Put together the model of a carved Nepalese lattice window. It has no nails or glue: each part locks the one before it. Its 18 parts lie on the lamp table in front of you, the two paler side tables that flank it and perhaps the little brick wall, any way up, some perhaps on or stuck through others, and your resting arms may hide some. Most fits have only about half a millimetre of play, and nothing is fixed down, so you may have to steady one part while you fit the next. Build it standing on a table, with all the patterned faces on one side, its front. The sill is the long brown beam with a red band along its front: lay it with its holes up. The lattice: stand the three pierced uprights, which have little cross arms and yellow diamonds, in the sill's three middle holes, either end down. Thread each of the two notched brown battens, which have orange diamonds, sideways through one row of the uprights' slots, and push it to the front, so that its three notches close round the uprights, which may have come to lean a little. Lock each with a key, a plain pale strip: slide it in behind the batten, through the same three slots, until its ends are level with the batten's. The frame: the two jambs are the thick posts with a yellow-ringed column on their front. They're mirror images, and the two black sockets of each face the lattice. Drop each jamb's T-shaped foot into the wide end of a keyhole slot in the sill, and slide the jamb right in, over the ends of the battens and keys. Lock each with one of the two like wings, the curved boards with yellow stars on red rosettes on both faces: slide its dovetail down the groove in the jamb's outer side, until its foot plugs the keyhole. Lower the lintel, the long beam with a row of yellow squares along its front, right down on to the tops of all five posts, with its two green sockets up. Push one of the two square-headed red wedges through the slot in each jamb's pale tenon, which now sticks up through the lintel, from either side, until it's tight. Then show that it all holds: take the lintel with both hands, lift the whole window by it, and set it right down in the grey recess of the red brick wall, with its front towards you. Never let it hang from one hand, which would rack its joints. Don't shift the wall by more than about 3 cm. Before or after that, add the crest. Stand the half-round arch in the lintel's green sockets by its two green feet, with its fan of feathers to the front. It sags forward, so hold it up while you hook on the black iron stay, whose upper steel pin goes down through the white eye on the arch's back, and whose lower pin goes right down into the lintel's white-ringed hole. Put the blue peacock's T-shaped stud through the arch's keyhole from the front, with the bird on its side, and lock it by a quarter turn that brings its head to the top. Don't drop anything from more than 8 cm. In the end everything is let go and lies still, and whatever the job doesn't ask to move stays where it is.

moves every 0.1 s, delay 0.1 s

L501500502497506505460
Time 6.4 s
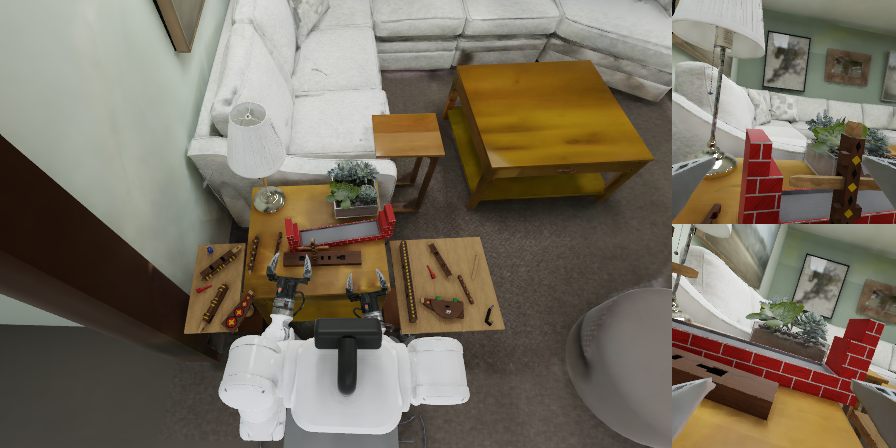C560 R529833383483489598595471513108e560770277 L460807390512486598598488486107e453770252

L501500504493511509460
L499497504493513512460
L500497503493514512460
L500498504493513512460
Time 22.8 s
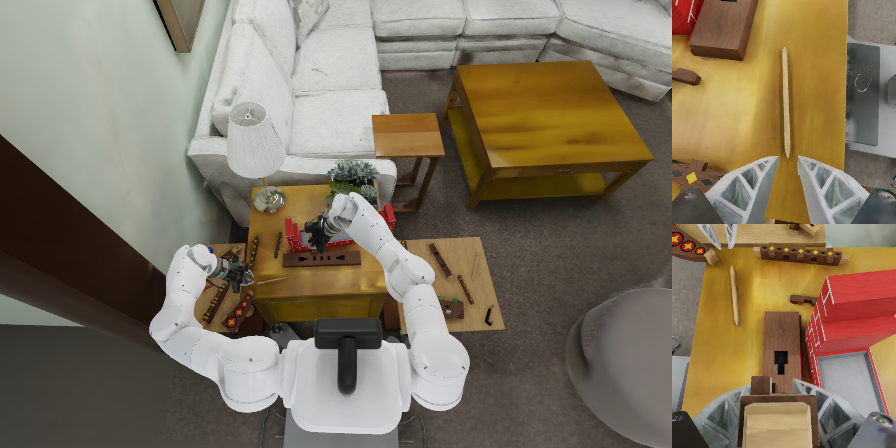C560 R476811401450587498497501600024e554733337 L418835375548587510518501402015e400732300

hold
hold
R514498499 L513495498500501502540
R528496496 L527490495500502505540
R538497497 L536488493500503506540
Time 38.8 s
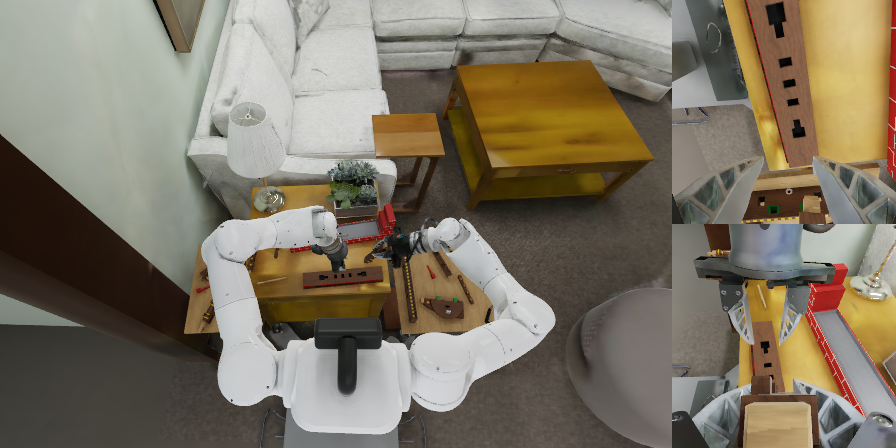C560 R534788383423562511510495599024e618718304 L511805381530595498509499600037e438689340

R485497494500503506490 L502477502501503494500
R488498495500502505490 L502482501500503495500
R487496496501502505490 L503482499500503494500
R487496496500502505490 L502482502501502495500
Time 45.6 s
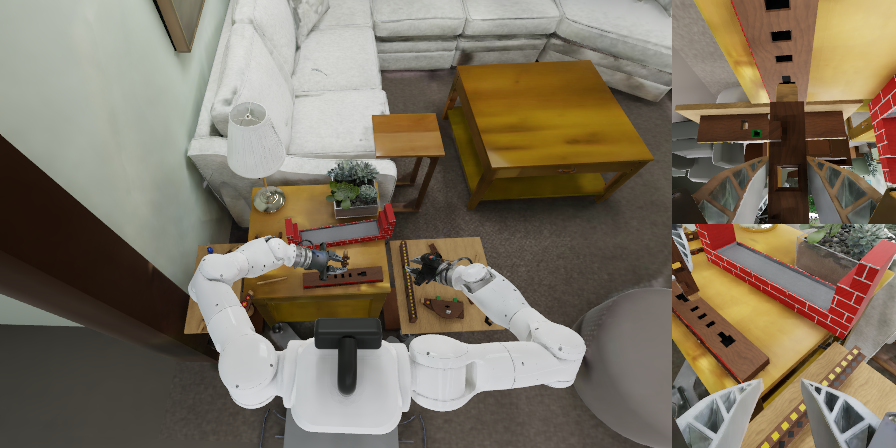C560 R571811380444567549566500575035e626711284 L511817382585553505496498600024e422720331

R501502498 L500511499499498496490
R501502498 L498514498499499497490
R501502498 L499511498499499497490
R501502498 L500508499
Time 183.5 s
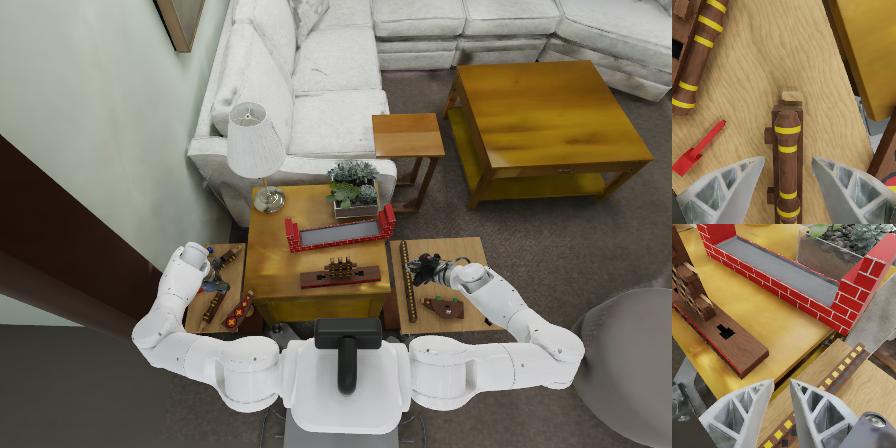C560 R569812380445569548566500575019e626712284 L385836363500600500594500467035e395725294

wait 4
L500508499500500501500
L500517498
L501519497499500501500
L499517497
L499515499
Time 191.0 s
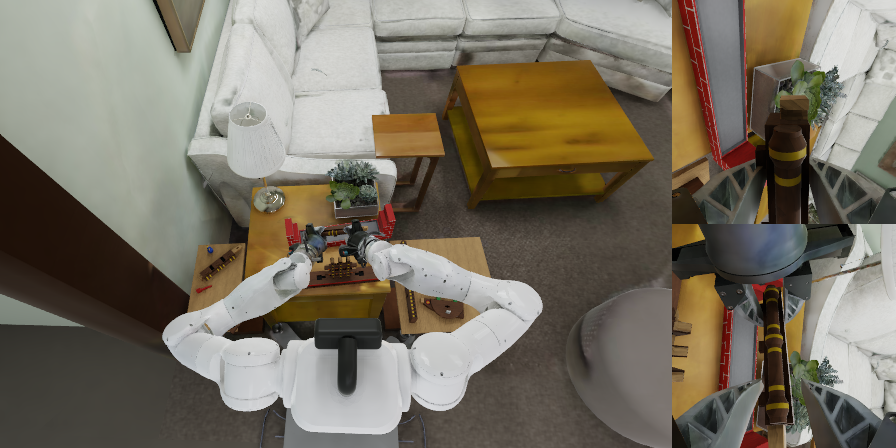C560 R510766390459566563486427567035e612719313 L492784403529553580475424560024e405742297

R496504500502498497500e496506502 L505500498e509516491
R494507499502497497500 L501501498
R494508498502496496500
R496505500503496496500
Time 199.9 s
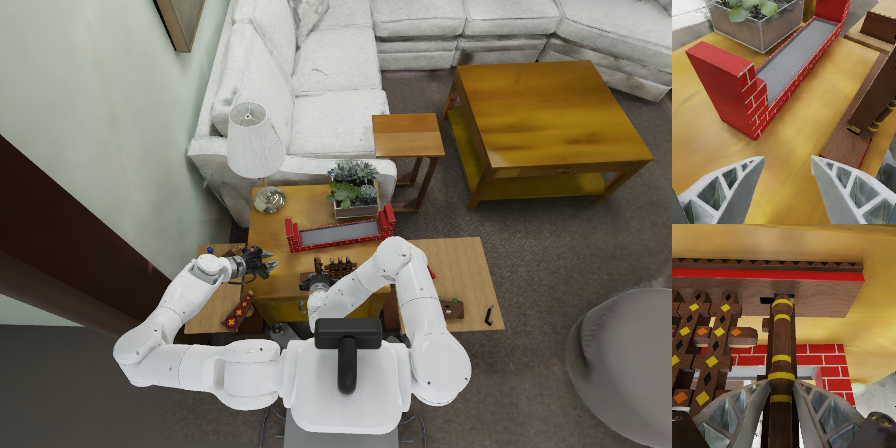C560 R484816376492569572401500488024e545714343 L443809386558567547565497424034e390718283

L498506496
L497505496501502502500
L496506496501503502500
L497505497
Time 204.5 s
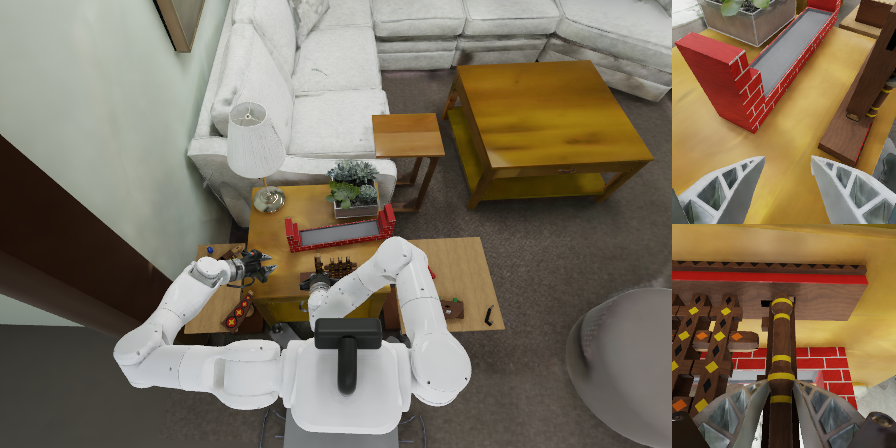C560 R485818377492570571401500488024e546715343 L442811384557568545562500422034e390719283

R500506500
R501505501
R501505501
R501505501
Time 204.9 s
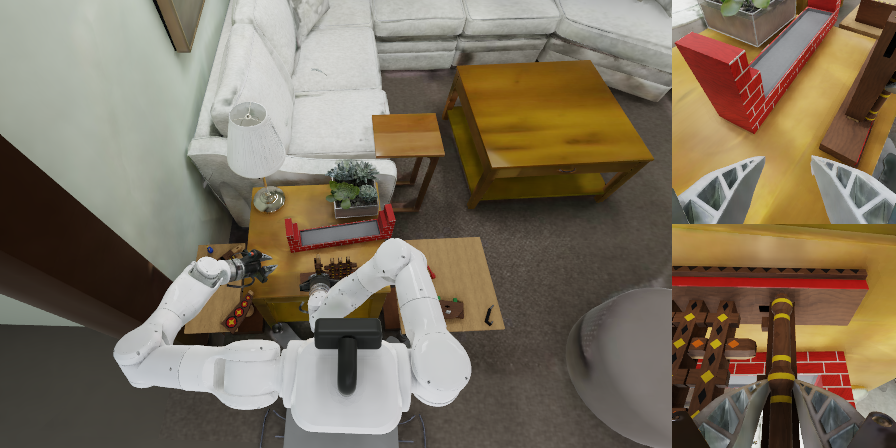C560 R484820377492570571401500488024e545716342 L442811384557568545562500422034e390719283

R501504501
R500500500
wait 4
R502500501500500500504
R504500501
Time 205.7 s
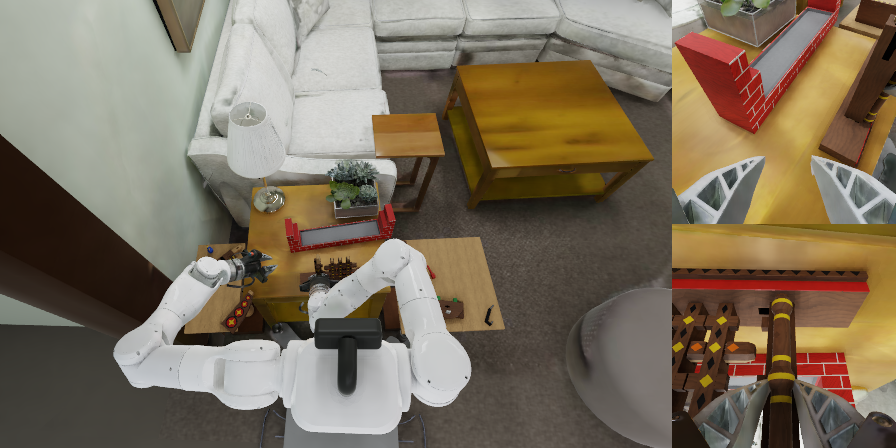C560 R484821376492570571401500488024e545716342 L442811384557568545562500422034e390719283

R507500502
R510500503
R511500503
R510500503
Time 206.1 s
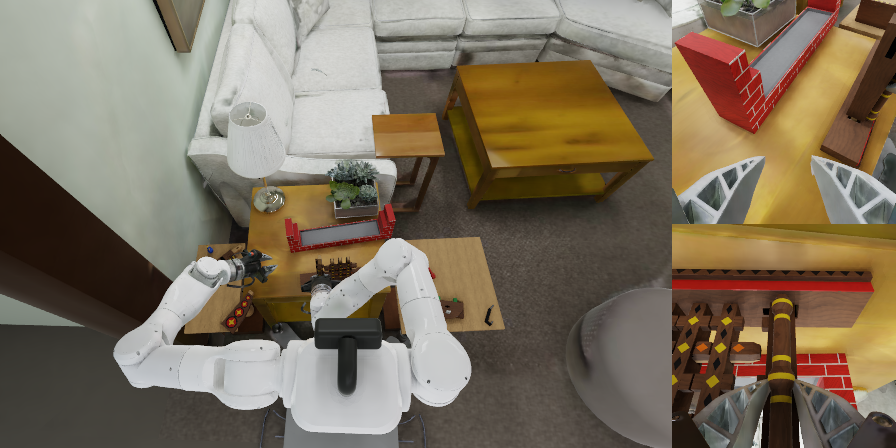C560 R486821376491570571401500488024e547716343 L442811384557568545562500422034e390719283

R508500503
R508500504
R508500504
R509500504
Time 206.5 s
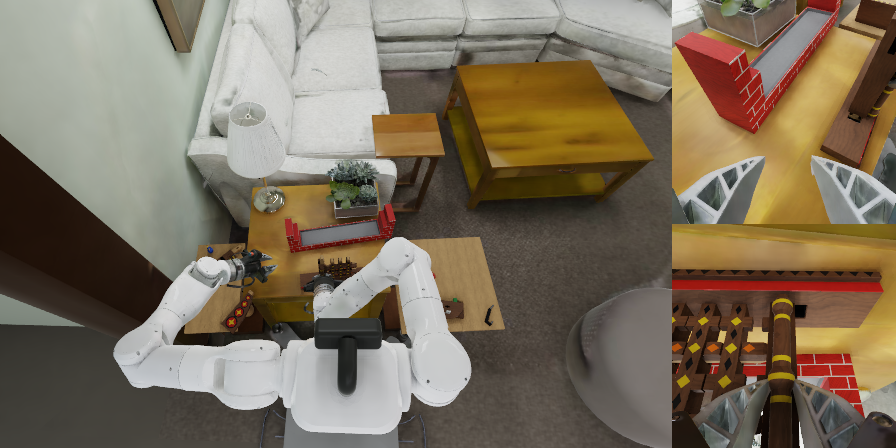C560 R488821376491570571401500487024e548715343 L442811384557568545562500422034e390719283

R508500504
R506500504
R505500503
R504500503
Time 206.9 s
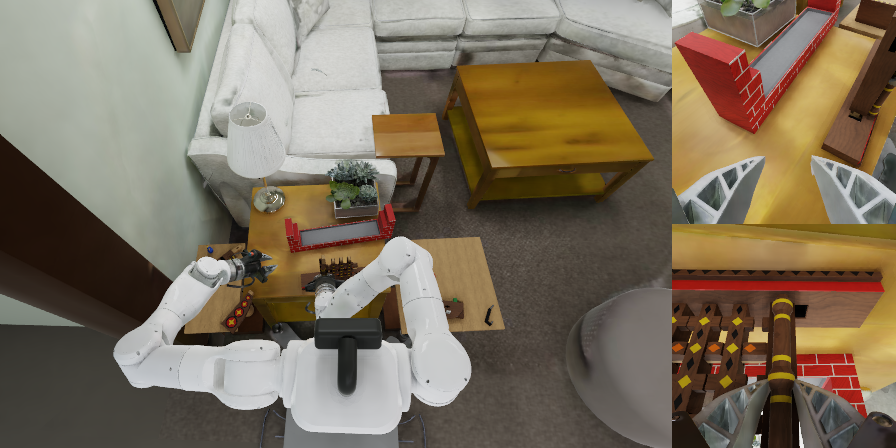C560 R489821376491570571401500487024e549715343 L442811384557568545562500422034e390719283

R503500503
R503500502
R503500502
R503500502
R503500502
R503500502
R502500502
R502500502
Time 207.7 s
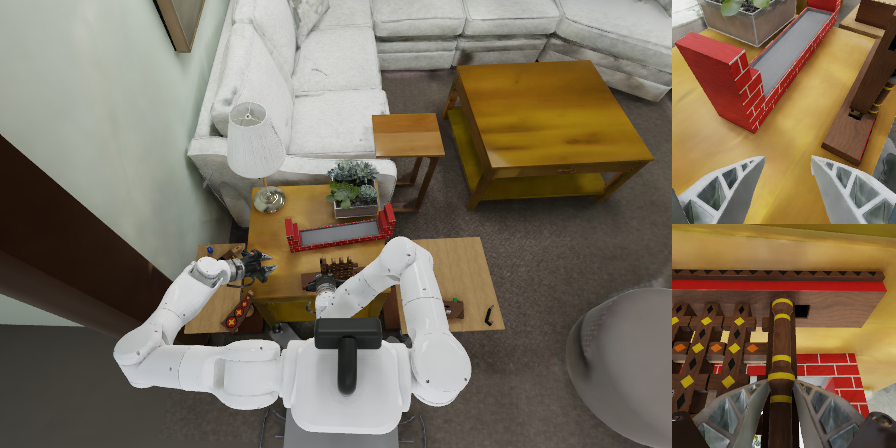C560 R490821377491570571401500488024e549715343 L442811384557568545562500422034e390719283

hold
hold
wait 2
R500501500501499499490
R499501500501497499490
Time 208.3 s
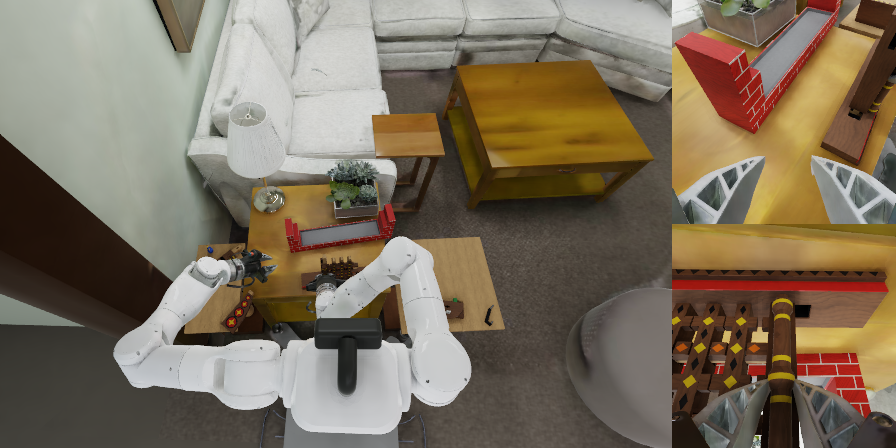C560 R490821377491570571401500488024e549715343 L442811384557568545562500422034e390719283

R499501499501498498490
hold
R501500499
R501501499
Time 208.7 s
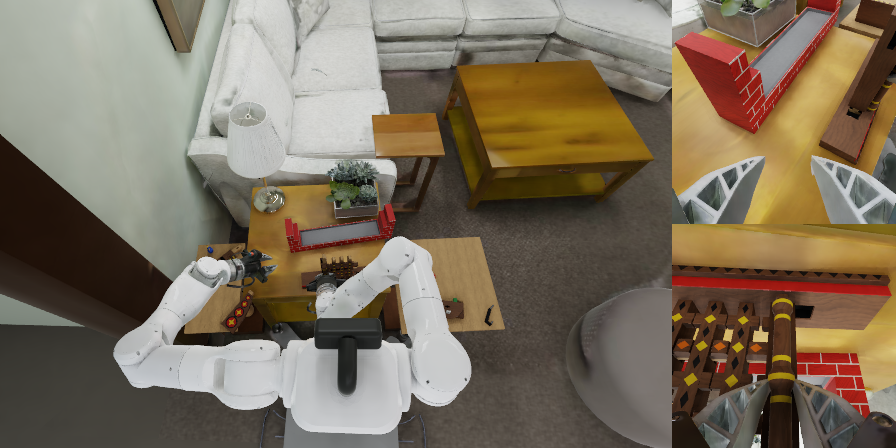C560 R490821377492569572401502486024e549715343 L442811384557568545562500422034e390719283

R502501499
R502501499499500502490
R502501499
hold
hold
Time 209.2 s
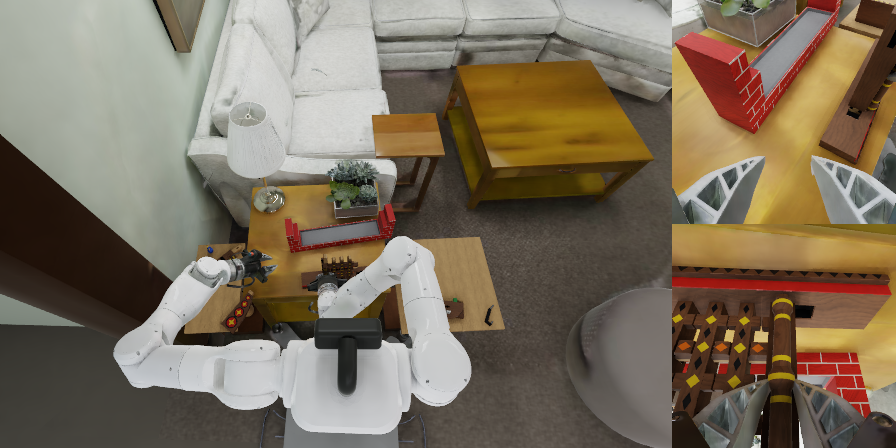C560 R491821378490569572401500486024e550715343 L442811384557568545562500422034e390719283

hold
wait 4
R500500498500500500514
R500500498500500500508
R499500498
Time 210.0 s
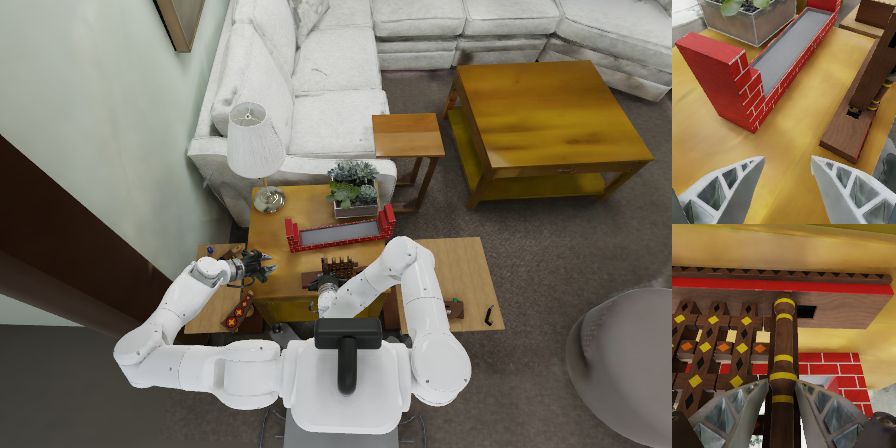C560 R491821378491569572401501486030e550715343 L442811384557568545562500422034e390719283

R497500498
R497500498
R498500499
R498500499
R498500498
R497500498
R498494492
R499488486
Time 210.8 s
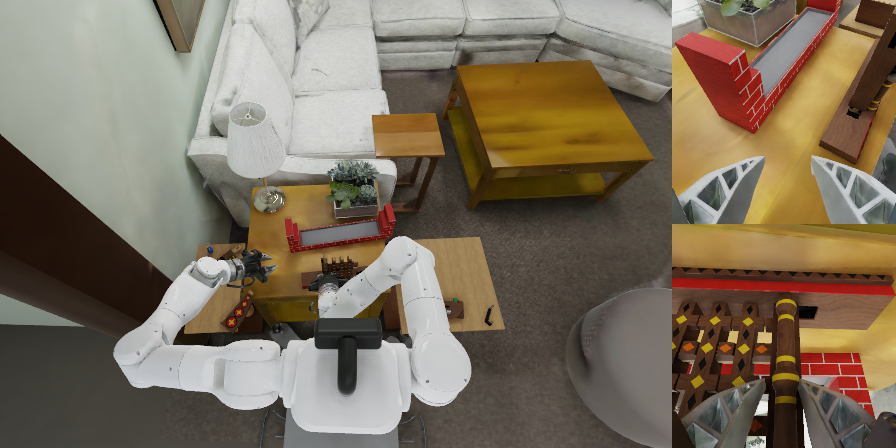C560 R492821377491569572401501487031e550714343 L442811384557568545562500422034e390719283

R504481478498501500540
R510476473497503500540
R521487481495507499538
R529499490494511498519
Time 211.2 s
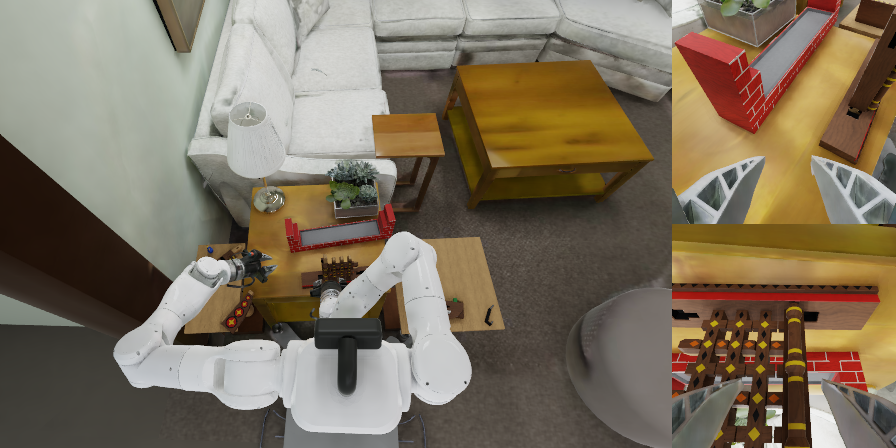C560 R496814368495572570400502491071e551710344 L442811384557568545562500422034e390719283

R526503496495510499507
R525504495494510499500
R531506493493512499500
R525505495494510499500
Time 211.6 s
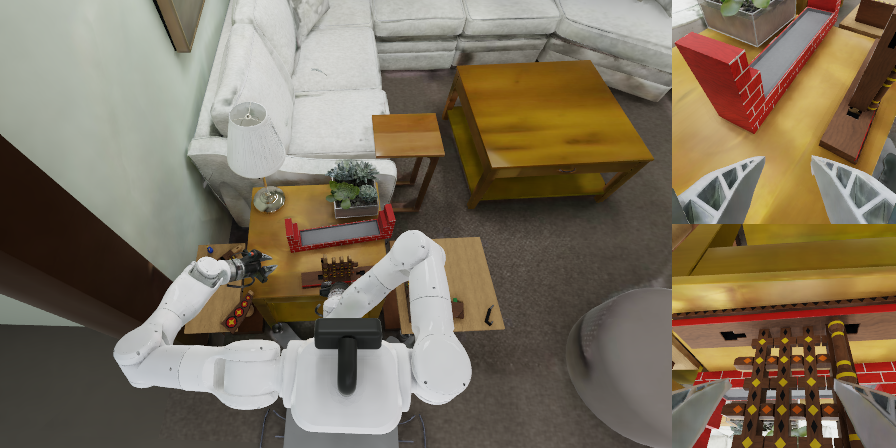C560 R508815366507577563400504506083e557709345 L442811384557568545562500422034e390719283

R526505495494511499500
R530505494494514500500e514497499
R525505495496511500500e510495500
R525503497497510500500
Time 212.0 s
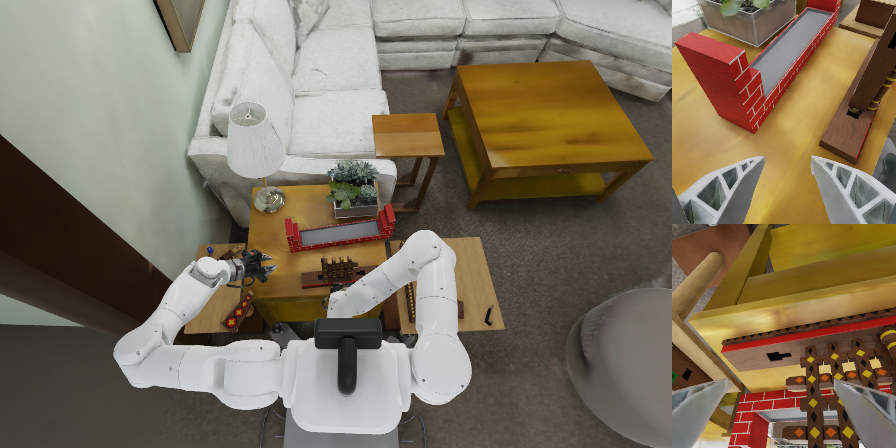C560 R520818363518582554403507523083e564709344 L442811384557568545562500422034e390719283

R530505495495514500500
R524504496496511500500
R524505496497512500500
R530506493496515501500e517499497
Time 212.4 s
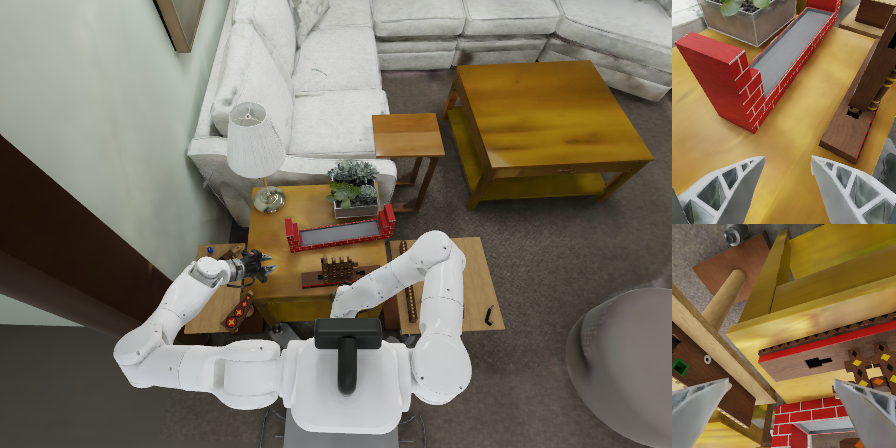C560 R531819362527584546408509538083e570709343 L442811384557568545562500422034e390719283

R523505495497511501500e513497498
R525503498498511501500
R530505496497515501500
R524504496498512501500
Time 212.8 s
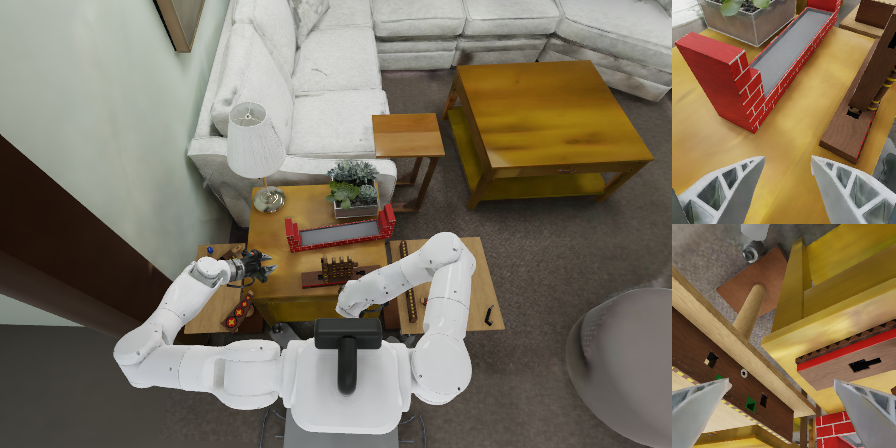C560 R542821359534587537416510554083e576709342 L442811384557568545562500422034e390719283

R523505496498512501500
R529506494497515502500
R523505496499511502500
R524505496499512502500
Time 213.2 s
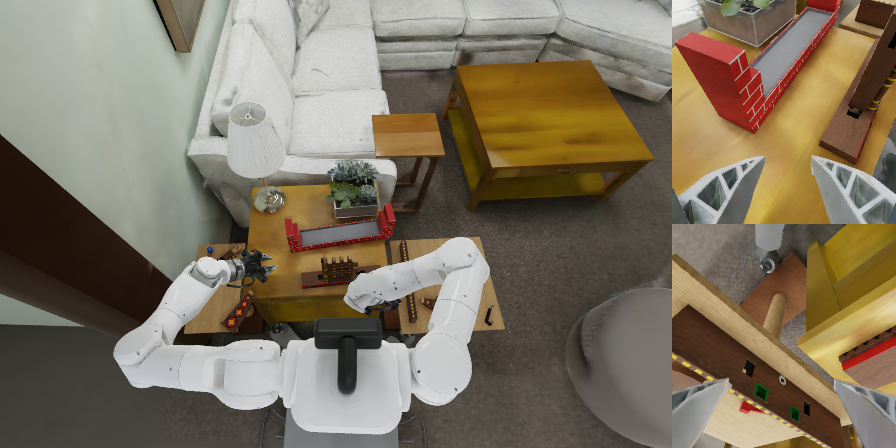C560 R553823357539588527427511568083e585710338 L442811384557568545562500422034e390719283

R529506494498515503500
R524504496499512502500
R525504495500512502500e518500489
R528506495500515503500e523501485
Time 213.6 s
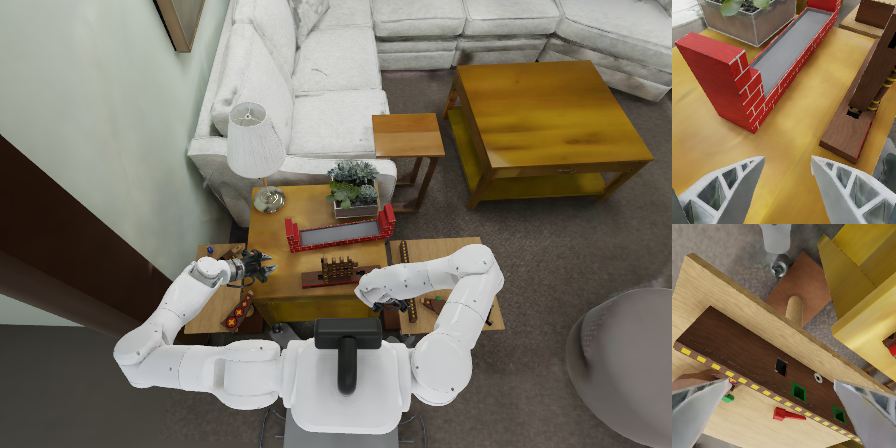C560 R563825355540590519440510579083e593711333 L442811384557568545562500422034e390719283

R524504497499511502500
R525505496500512502500
R529506495500515504500
R524505495500512503500
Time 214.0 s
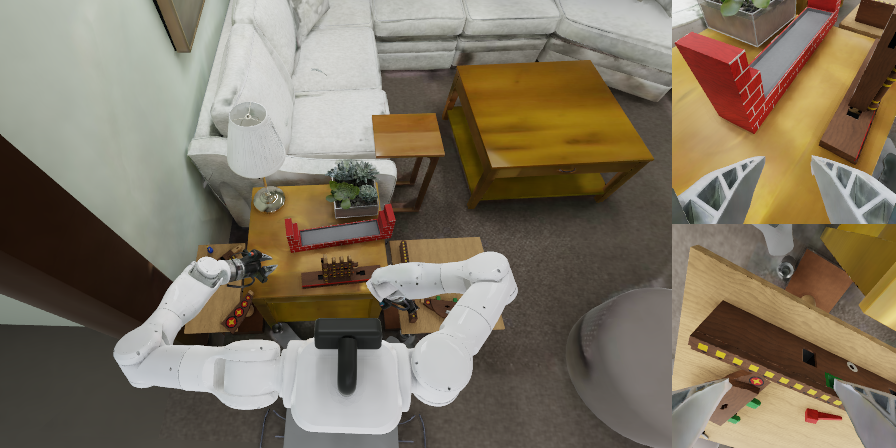C560 R573827354540591512454509588083e601711328 L442811384557568545562500422034e390719283

R526504495501512503500
R529506494501515504500
R524505495500512502500
R525505495500512503500
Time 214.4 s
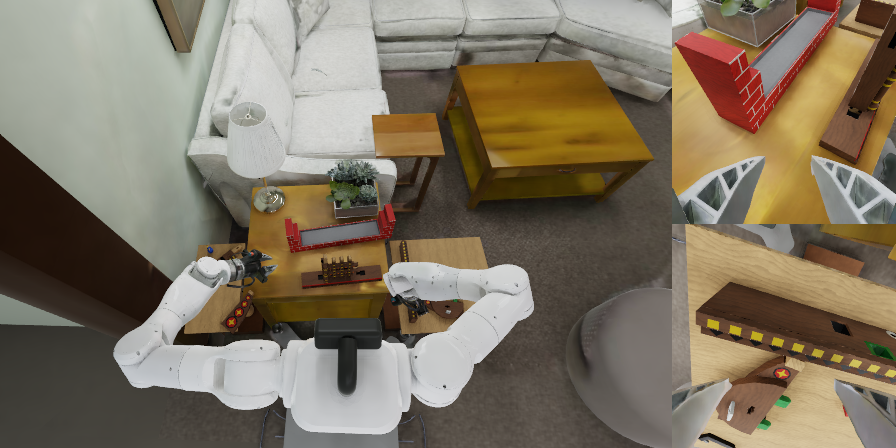C560 R584829352537593505471506595083e610711319 L442811384557568545562500422034e390719283

R529505495502514505500e522504470
R526504495501512503500e517504475
R526506491500511503500
R523506494501511504500
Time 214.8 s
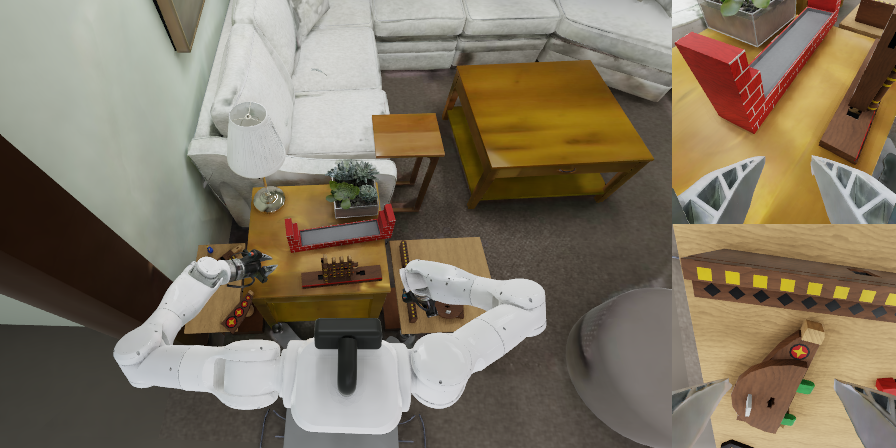C560 R593831350533595501487504599083e616712311 L442811384557568545562500422034e390719283

R526505495501511503500
R515503496501507502500
R512502498501506502500
R511502498501505502500
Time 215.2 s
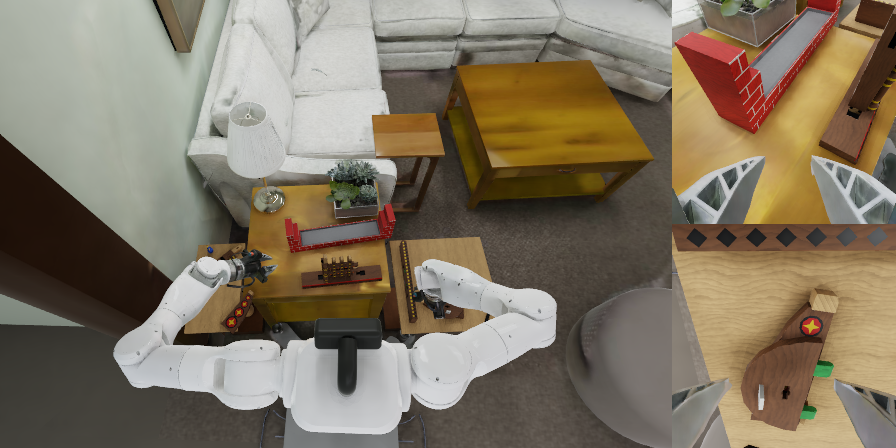C560 R601832348529596498499502600083e619711305 L442811384557568545562500422034e390719283

R513502498501505502500
R509502498501505502500
R508501500501504501500
R506501500501503501500
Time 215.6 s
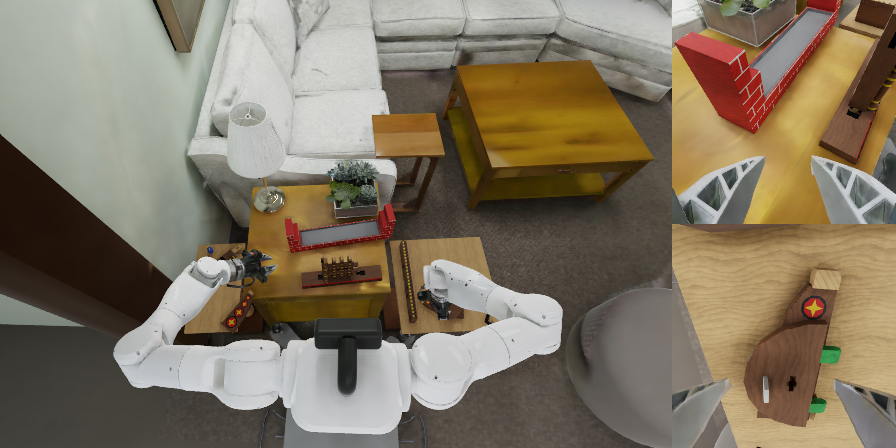C560 R605833347526597498506501600083e621711301 L442811384557568545562500422034e390719283

R505501500
R505501500500502501500
R504501500500503501500
R504500501
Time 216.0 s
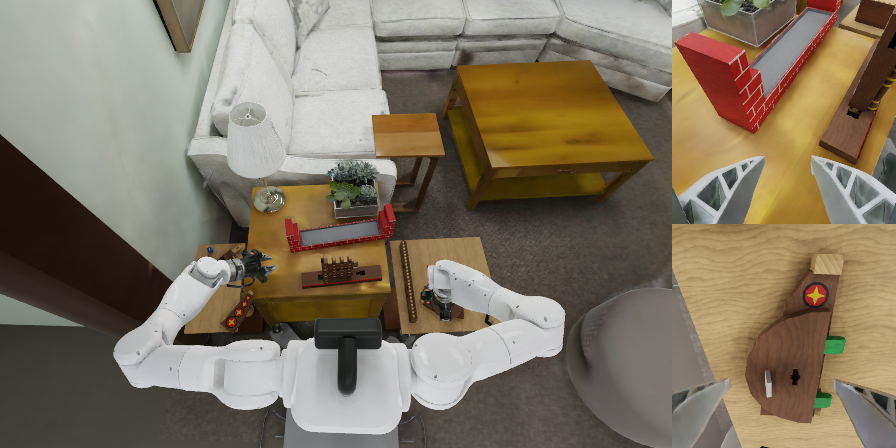C560 R607833347525597497509501600083e622711300 L442811384557568545562500422034e390719283

hold
hold
R499500502
R499500502
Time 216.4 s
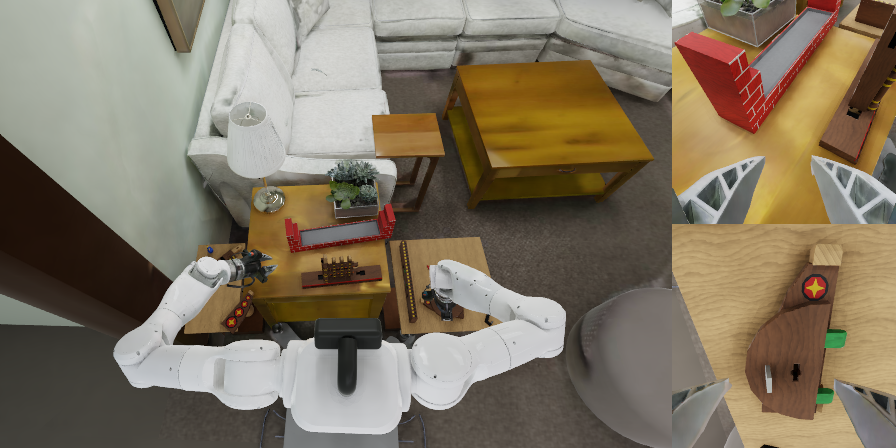C560 R608833347525597497511501599083e622711300 L442811384557568545562500422034e390719283

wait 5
R501508500501501502500
R503517500
R505518497
R503516497
R502515498
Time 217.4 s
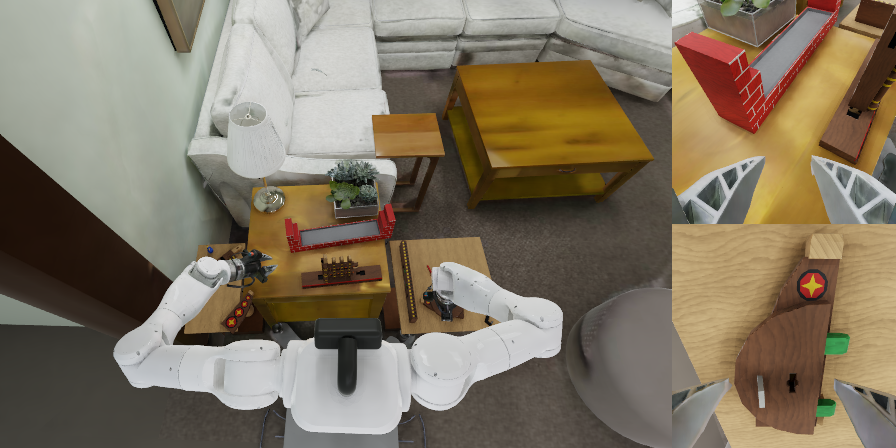C560 R610839348523597498512499599083e621713300 L442811384557568545562500422034e390719283

R502514498
R500508498500500501460
R499503498500500501460
R500500499500500500460
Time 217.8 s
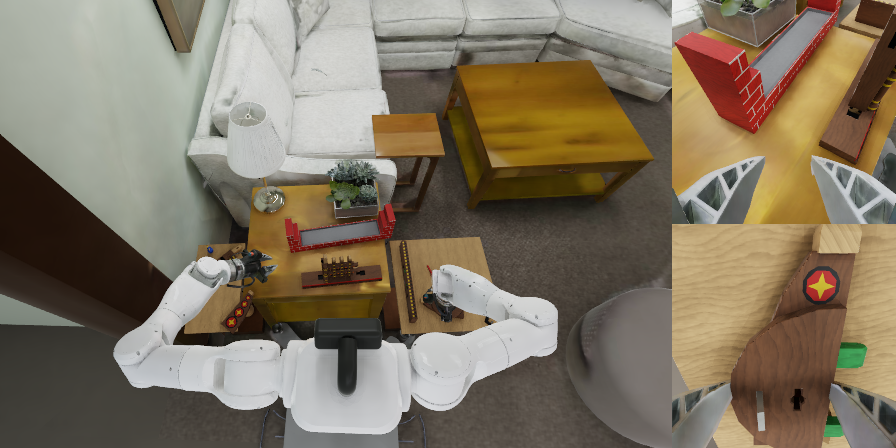C560 R610843347522597498512499599069e620714301 L442811384557568545562500422034e390719283

R500500499500500500460
R500500499500500500460
R500500499500500500460
R500496499
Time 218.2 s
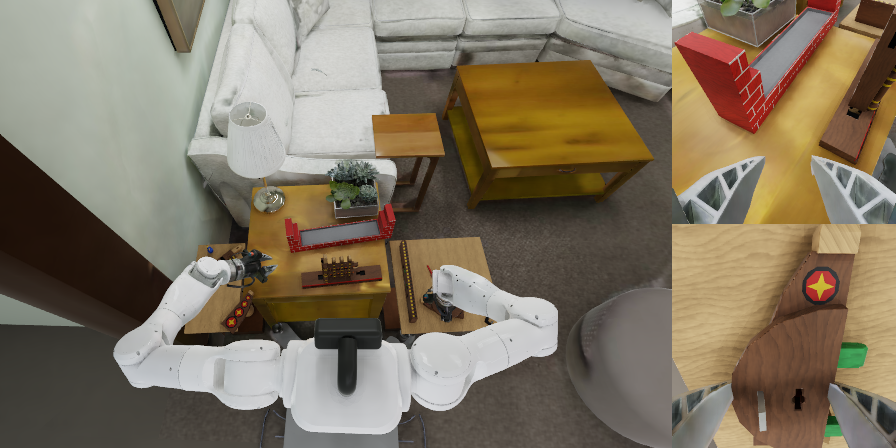C560 R610843347522598498512499599068e620714301 L442811384557568545562500422034e390719283

R500492499
R502480501
R502470502
R502479503
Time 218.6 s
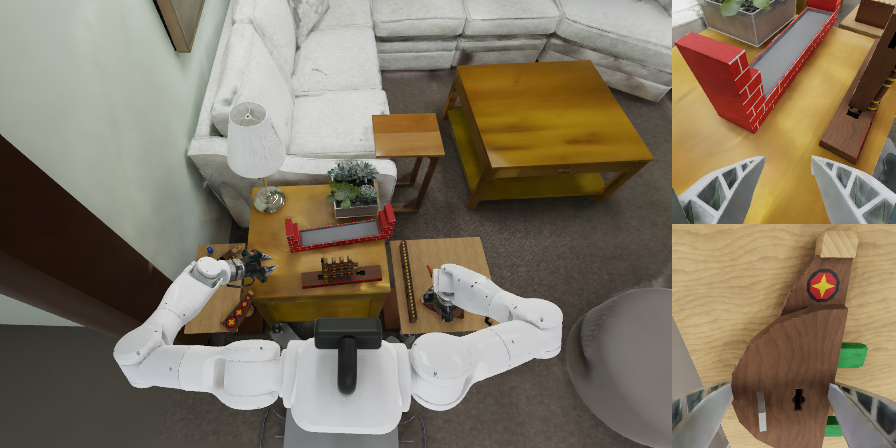C560 R610838346522598497511500599068e621712299 L442811384557568545562500422034e390719283

R502492503
R501498501
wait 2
R507501514
R512504528
